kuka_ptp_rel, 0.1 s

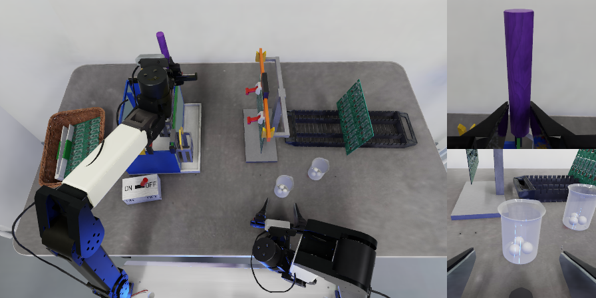R joints 66 112 15 65 72 31, 253 -141 48, 97 -14 -19, -14 -99 0, 78. L joints -18 102 86 8 -22 -3, 550 190 324, 98 7 -17, 7 -100 1, 18. Camera -7 5 870, 47 4 -88, 4 -100 -2

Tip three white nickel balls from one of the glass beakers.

R: GRIP(77.9)
L: PTP_REL {A1 0.75, A2 0.60, A3 0.30, A4 0.37, A5 0.77, A6 0.14}
L: GRIP(0.3)
